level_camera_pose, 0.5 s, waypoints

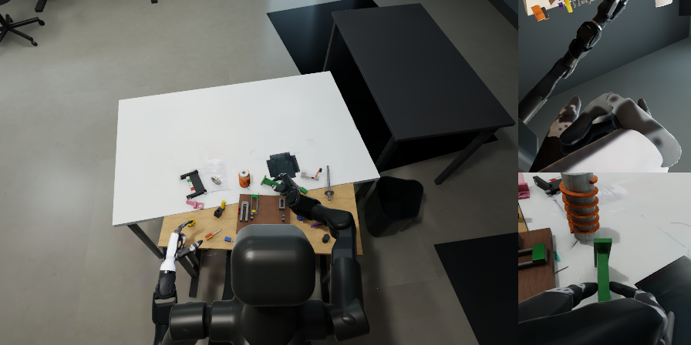R 67 1239 709, -80 53 27, 32 1 95, 11, tips -22 109 163, -23 142 178, -27 98 112, -47 103 114, -64 103 107. L -238 1109 412, 89 -22 40, -45 -29 85, 73, tips 47 93 160, 49 186 161, 42 111 103, 62 113 95, 77 117 89. Camera 1272, 0 85 52, 100 0 0
R517810427420553527532501595011t500500500i500500500m500500500r500500500l500500500 L440777353589478540455471585073t500500500i500500500m500500500r500500500l500500500

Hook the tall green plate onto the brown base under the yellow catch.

R516804426420553527532501595000
